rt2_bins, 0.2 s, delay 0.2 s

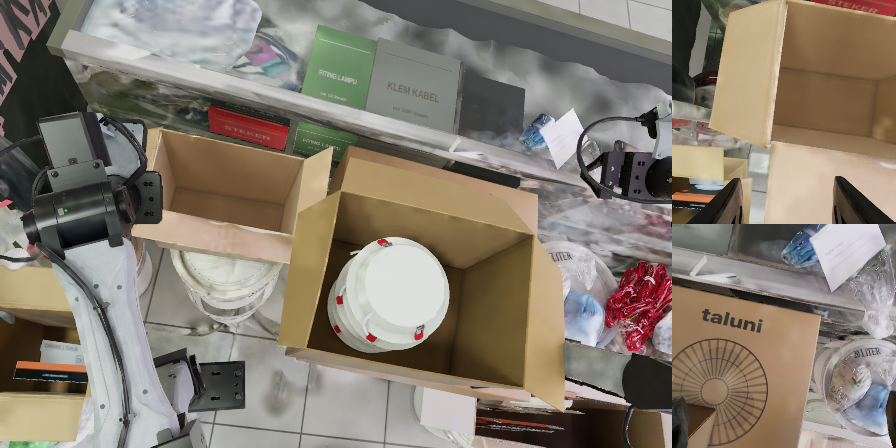R 274 -362 304, 48 -2 -88, -2 -100 2, 98. L 271 360 221, 48 -2 -87, -2 -100 2, 44. Camera -5 206 892, 31 -19 -93, -6 -98 18

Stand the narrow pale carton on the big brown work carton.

0 128 128 128 128 128 128 0 131 129 115 129 122 125 139
